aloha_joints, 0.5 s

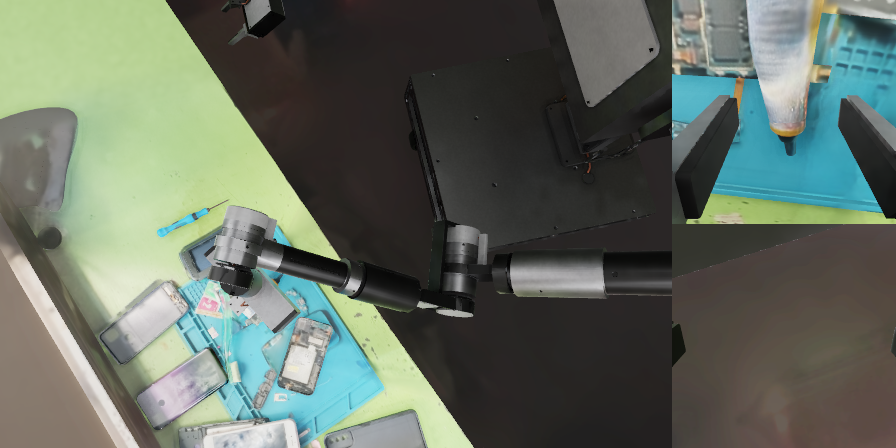R joints 109 -78 -88 -78 16 52 -6, 706 -397 -200, 73 2 -68, 2 -100 -1, 82. L joints -143 -102 108 -68 -9 121 -56, 707 264 44, 0 0 -100, 52 -86 0, 40. Torso joints 345. Base. Camera 597 331 931, -4 -17 -98, -98 21 0
[-2.491, -1.780, 1.890, -1.188, -0.159, 2.115, -0.986, 0.49, 1.911, -1.368, -1.543, -1.366, 0.271, 0.900, -0.107, 1.00, 0.345, 0.000, 0.000, 0.000]

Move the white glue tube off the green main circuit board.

[-2.468, -1.762, 1.917, -1.190, -0.188, 2.090, -0.995, 0.42, 1.911, -1.368, -1.543, -1.366, 0.271, 0.900, -0.107, 0.99, 0.345, 0.000, 0.000, 0.000]
